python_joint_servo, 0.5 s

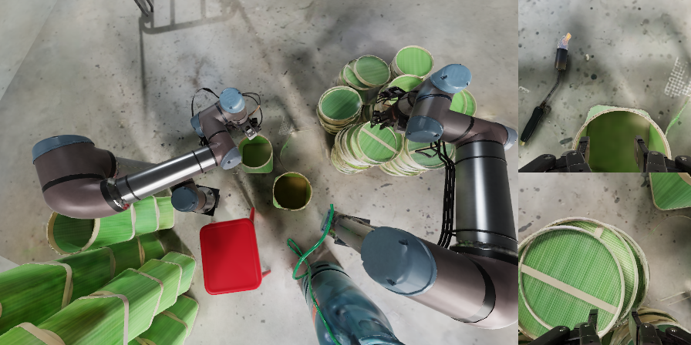R joints 79 -93 106 -105 -87 -8, 490 -375 395, 4 4 -100, 5 100 4, 36. L joints 41 -98 118 -111 -82 115, 401 220 353, 11 7 -99, 29 -96 -4, 50. Camera 82 1 1137, 14 13 -98, 20 -98 -10
right.servo_j([1.374, -1.618, 1.859, -1.841, -1.525, -0.134])
right.gripper.move(0.036)
left.servo_j([0.715, -1.705, 2.052, -1.946, -1.436, 2.006])
left.gripper.move(0.050)

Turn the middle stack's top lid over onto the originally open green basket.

right.servo_j([1.385, -1.586, 2.019, -2.024, -1.476, -0.138])
left.servo_j([0.835, -1.491, 1.747, -1.826, -1.829, 2.034])
left.gripper.move(0.060)
